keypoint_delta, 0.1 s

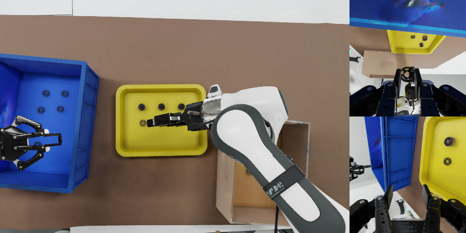R -29 665 32, -83 55 -11, 55 84 3, 55. L -293 613 -14, 78 62 8, -10 0 99, 23. Camera 862, 4 100 8, 100 -4 0

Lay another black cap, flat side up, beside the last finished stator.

R509491503491436498451445498 L532511512536442480531443525
